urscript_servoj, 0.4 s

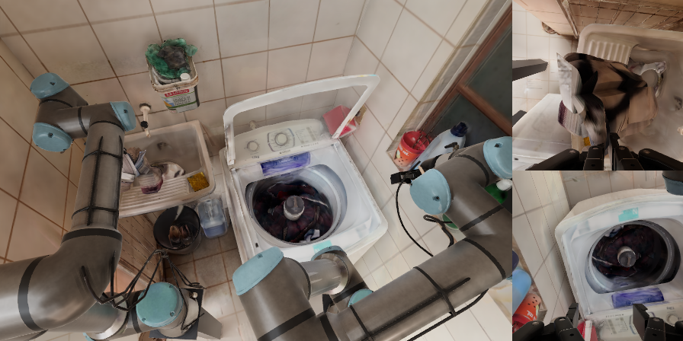R joints 29 -128 108 -79 -66 -67, 327 -399 1078, 42 7 -91, -14 99 2, 62. L joints 105 -93 92 -94 -100 80, 455 506 1008, 12 -15 -98, 91 41 5, 9. Camera -105 14 1737, 56 2 -83, 4 -100 0
servoj([0.5012, -2.2344, 1.8830, -1.3713, -1.1581, -1.1725]) # right
rq_move(74) # right
servoj([1.8245, -1.6185, 1.6083, -1.6405, -1.7497, 1.3957]) # left
rq_move(228) # left

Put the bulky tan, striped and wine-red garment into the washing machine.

servoj([0.4793, -2.2559, 1.8773, -1.3463, -1.1427, -1.2062]) # right
rq_move(73) # right
rq_move(255) # left
